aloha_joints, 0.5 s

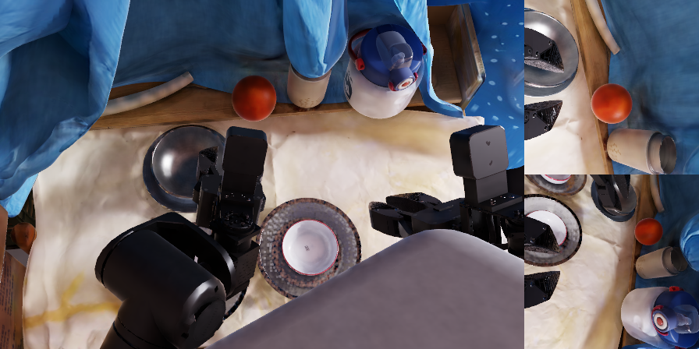R joints 29 -65 3 -147 -94 28 -49, 314 -189 155, 56 23 -80, 11 -97 -20, 22. L joints -10 12 -39 -115 33 61 42, 462 -7 98, 75 -16 -64, -35 -92 -17, 36. Camera 139 28 887, 33 -9 -94, -26 -97 0
[-0.180, 0.218, -0.678, -2.014, 0.584, 1.065, 0.729, 0.39, 0.503, -1.138, 0.049, -2.560, -1.642, 0.495, -0.852, 0.23]

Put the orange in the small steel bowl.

[-0.203, 0.145, -0.695, -1.964, 0.656, 0.864, 0.794, 1.00, 0.503, -1.138, 0.049, -2.560, -1.642, 0.495, -0.852, 0.24]
